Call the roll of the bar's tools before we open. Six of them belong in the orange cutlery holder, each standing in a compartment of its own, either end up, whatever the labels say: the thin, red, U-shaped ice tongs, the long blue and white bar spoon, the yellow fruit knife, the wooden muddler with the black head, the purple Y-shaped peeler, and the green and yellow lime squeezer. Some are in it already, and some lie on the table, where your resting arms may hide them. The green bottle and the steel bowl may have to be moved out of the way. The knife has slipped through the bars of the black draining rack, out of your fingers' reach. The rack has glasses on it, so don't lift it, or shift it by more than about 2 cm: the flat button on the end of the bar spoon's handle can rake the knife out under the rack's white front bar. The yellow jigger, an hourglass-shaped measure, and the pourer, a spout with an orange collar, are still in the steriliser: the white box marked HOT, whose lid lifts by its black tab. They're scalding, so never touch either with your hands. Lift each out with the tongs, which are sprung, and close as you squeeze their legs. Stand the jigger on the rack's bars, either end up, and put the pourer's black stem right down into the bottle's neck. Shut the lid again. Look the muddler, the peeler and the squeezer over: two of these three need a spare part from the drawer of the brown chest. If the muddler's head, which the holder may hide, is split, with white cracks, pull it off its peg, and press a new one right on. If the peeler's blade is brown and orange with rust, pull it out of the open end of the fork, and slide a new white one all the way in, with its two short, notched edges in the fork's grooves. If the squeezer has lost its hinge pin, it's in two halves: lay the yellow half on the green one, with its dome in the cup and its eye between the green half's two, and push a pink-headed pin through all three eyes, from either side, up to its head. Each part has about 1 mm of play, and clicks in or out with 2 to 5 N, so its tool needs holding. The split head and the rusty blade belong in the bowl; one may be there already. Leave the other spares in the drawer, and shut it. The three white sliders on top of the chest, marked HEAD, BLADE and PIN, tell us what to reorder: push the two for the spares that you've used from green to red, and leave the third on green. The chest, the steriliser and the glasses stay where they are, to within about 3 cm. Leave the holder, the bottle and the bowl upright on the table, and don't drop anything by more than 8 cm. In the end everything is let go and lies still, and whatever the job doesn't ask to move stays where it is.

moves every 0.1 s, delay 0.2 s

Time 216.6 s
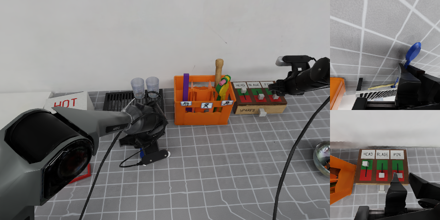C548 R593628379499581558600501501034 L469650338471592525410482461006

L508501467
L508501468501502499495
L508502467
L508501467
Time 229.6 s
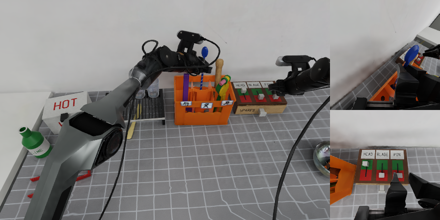C548 R593628379499581558600501501034 L529607392566549557570488429016

hold
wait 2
L496496496
L493492493
L483481487500499500500
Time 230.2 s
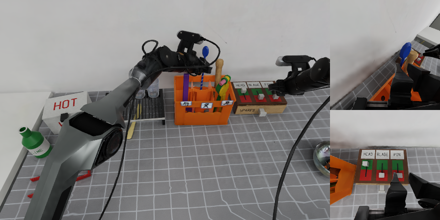C548 R593628379499581558600501501034 L528607392566550556570488429022

L474470483
L465470483499495502500
L460476485497493503500
L464486489495492504500
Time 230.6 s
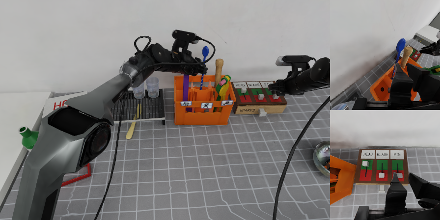C548 R593628379499581558600501501034 L523603387565552555570487430022

L463497489493491505500
L461504487491490506500
L464506487492490506500
L465511486492490507500
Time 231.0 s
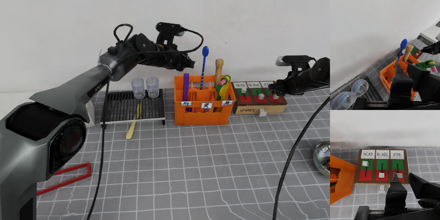C548 R593628379499581558600501501034 L510598383558558558577487437022

L465515484491490507500
L468518484491491507500
L468522484490492507525
L469525483490492507525
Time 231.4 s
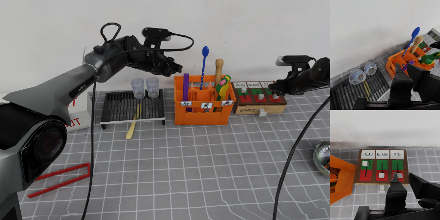C548 R593628379499581558600501501034 L498602379546567558584487448022

L471526482490493507512
L472527481490493507500
L472529480489493507500
L475527481490494506500
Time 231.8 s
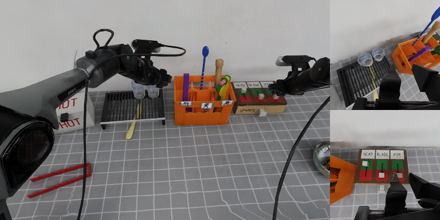C548 R593628379499581558600501501034 L488610373536577553589489457046

L475527480490494506500
L474526478491494506500
L474525477491494507500
L473525475491494507500
